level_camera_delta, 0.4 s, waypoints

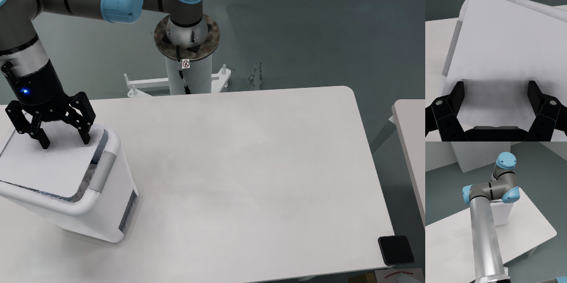R -272 638 321, 15 91 -38, -99 14 -6, 80. Camera 994, 2 89 46, 100 -2 0

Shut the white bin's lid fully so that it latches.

R502512500501500500501
